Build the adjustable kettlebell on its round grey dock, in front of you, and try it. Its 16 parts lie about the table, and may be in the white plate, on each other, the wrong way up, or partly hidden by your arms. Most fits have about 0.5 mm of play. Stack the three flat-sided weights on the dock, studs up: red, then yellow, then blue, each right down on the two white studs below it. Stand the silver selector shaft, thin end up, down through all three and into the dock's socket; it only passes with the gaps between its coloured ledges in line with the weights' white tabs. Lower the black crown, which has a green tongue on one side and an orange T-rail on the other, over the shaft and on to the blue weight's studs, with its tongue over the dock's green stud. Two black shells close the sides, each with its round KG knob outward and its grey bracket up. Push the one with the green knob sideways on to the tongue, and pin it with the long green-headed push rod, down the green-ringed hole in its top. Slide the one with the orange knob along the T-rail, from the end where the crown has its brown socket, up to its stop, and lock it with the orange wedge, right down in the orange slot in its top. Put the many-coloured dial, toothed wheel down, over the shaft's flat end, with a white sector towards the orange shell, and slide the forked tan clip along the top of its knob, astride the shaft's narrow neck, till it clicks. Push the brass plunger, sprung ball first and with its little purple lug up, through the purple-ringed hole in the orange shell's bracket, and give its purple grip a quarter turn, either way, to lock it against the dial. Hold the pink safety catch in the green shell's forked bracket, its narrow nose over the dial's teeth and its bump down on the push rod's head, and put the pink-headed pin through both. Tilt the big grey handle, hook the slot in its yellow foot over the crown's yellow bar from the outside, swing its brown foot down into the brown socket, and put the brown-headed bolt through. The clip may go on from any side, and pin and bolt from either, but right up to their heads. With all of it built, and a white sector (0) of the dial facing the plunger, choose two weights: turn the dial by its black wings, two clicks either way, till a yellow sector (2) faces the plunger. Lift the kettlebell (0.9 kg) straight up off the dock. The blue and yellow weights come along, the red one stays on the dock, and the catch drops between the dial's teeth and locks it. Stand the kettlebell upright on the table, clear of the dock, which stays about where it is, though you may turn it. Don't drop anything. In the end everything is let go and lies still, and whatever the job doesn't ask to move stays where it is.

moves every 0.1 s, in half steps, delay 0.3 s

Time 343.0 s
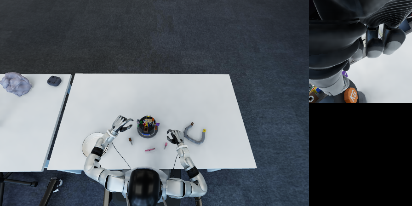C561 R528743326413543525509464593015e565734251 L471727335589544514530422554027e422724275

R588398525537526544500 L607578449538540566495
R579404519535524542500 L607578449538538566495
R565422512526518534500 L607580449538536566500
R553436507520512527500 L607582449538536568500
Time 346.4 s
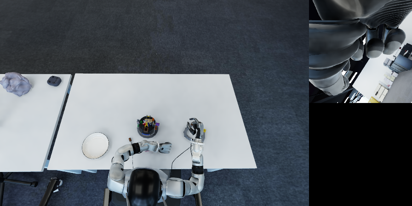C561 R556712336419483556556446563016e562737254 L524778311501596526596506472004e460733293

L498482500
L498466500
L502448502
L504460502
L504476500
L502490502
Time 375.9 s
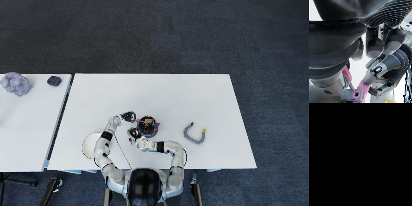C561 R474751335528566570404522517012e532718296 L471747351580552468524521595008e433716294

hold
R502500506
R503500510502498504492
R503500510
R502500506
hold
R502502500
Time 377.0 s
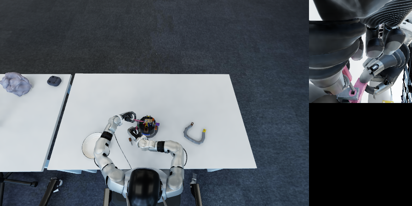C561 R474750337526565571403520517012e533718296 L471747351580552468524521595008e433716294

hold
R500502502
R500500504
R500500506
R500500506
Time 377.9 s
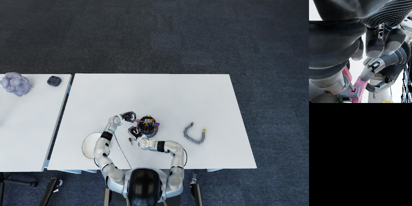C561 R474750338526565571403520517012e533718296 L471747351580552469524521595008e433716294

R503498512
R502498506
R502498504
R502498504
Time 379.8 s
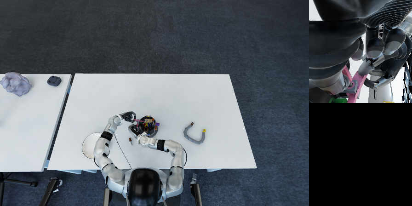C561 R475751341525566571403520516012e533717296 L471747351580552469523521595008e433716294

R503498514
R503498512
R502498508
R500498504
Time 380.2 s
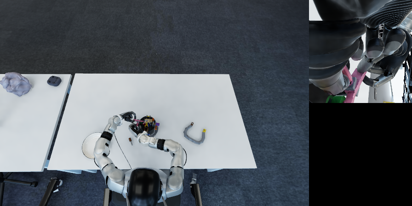C561 R475751343525566571403520516012e532717297 L471747351580552469523521595008e433716294

R500498504
R500498504
hold
hold
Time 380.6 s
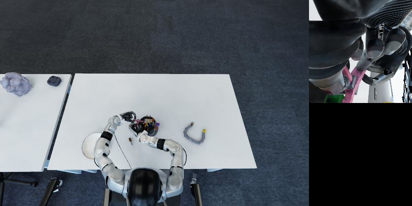C561 R475751344525566571403520516012e532717297 L471747351580552469523521595008e433716294

hold
hold
R500498500500500502514
hold
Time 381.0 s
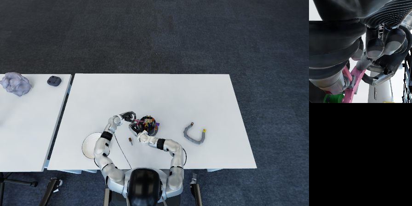C561 R475751344525566571403520516012e532717297 L471747351580552469523521595008e433716294

hold
R500500498500500500493
R500502498500500500492
hold
hold
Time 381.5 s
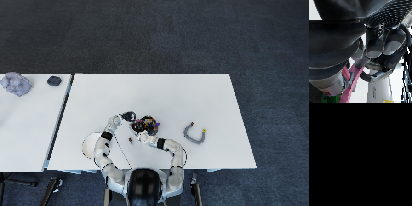C561 R476750345526566571403519517017e532717297 L471747351580552469523521595008e433716294

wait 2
R500500498500500500510
R502498496500500500510
R499492490
R495486482
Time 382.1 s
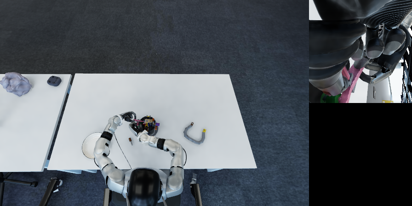C561 R475750345525566571403519517015e532717297 L471747351580552468524521595008e433716294

R488474473
R486466465
R488476475
R493488486
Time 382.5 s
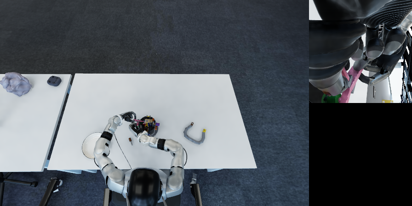C561 R475749343526565571403519517017e533716297 L471747351580552468524521595008e433716294

R498496498
R498496498
hold
hold
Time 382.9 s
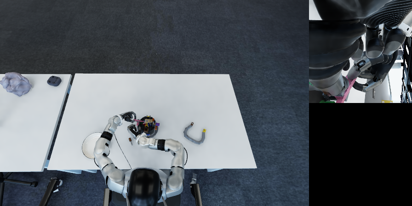C561 R474745339526565571403519517017e533715297 L471747351580552468524521595008e433716294

hold
hold
hold
hold
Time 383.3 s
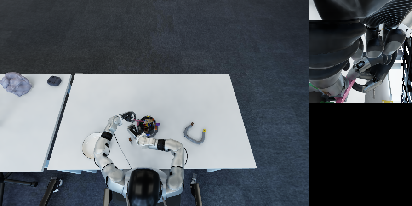C561 R474745339525566571403519517017e533714297 L471747351580552468524521595008e433716294

L500500500500498500514
hold
L502500500500500500496
L500496504502500500493
L500496504
L500494502
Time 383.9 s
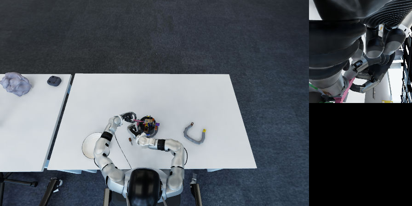C561 R474745339525566571403519517017e533714297 L471748350579552468523523594012e433716294

L500496502
L500496502
L498494504502500500510
L496494504502500500510
L500486504
L506480502
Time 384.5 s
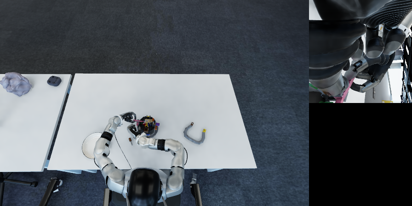C561 R474745339525566571403519517017e533714297 L471748351579552468524523595009e433716294

L516466501
L522456501
L518468499
L508486500
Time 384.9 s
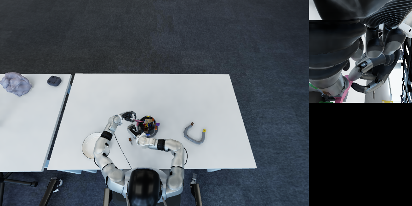C561 R474745339525566571403519517017e533714297 L471745351579553468523522595012e433715294

L502494500
L500494500
L500496500
L500496500
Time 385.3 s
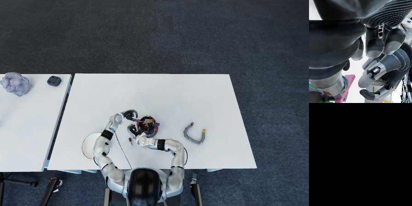C561 R474745339525566571403519517017e533714297 L474741351579553468524522595012e433713295

hold
hold
hold
hold
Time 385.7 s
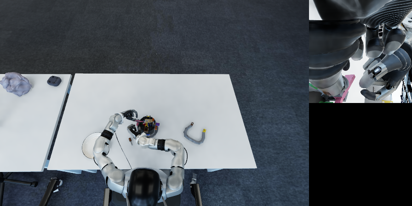C561 R474745339525566571403519517017e533714297 L474740351579552468524522595012e433713295

hold
L498484504509492491500
L497466510517484485500
R504482502 L487444511535472476500
R510462501500502502500 L479428511546466469500
R538462498495516518500 L462422502554460467500
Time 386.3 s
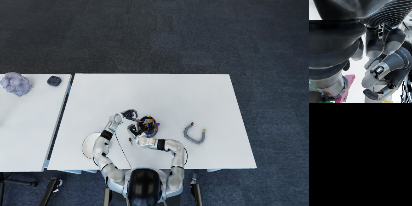C561 R474745339525566571403519517017e534714297 L473739352581551472521518596012e431713293

R560474492490528533500 L452416499560458466500
R593484488487540549506 L437418486564458470500
R611486485485546557506 L429416478566460470500
R621490485484550561507 L426420466564464472500
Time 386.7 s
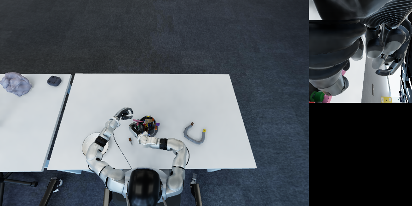C561 R479740340527568569404515523017e538712296 L466730353591540505499491600012e424715285

R617490483486548561505 L427422460560468472500
R617498483484550561506 L440432462551474479500
R617504483482550561505 L452442467541480481500
R615512483480550559506 L475464480525490490500e497510480
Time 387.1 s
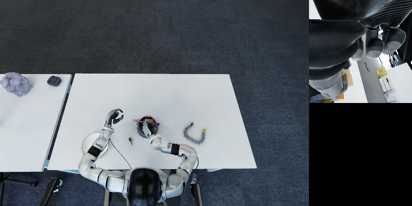C561 R501739338523582553415490552023e553717288 L452719348590517539470461587012e417716273

R615520483479552557505e544514427 L489482489512496497500e499510490
R613528483479554557506e534514432 L498492496506500502500
R611532483479556555500
R611534485481558553500 L498504498
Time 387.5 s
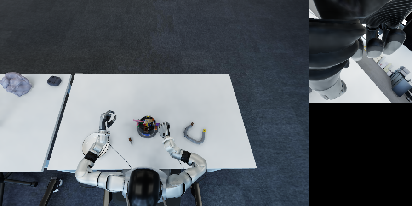C561 R525742336508593536445474579029e565720276 L445711344586498551455448573012e415716266

R609542483479560551500 L498504498
R607550481479562549500 L498504500
R605554480479564547500
R599560478481564545500
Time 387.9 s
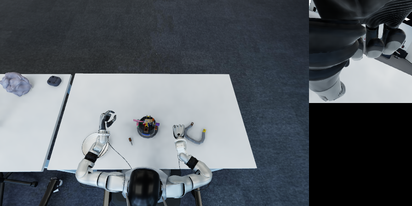C561 R545748332487596523485475596032e569721265 L445711343586497551456447572012e415717266

R593564478481566545500
R577560481484558539500
R565554482486552533500
R545556485491532519500
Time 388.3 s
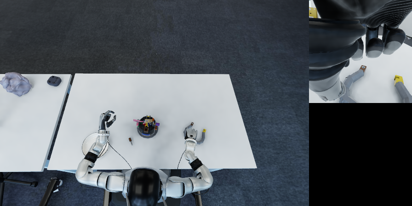C561 R563758329468593519528490596032e570723260 L445711343586498551456447572012e415717266

R531558488494516506500
R517542489
R509522491
R504510492
